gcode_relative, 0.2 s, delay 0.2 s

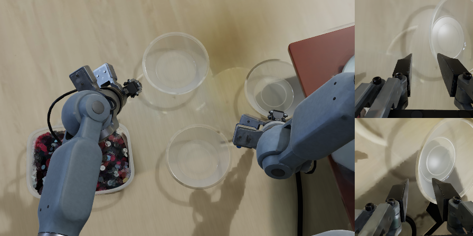R 393 -245 92, 40 -23 -88, 77 -44 47, 30. L 567 52 105, 38 -37 -85, 11 -89 44, 31. Camera 110 79 1428, 26 -8 -96, -29 -96 0

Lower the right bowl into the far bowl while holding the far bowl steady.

T1 G91 G1 X0.6 Y-0.7 Z-0.2 A-0.1 B-0.1 C0.1 S30.7
T2 G91 G1 X6.2 Y-5.0 Z-2.6 A-0.8 B0.7 C0.0 S30.1
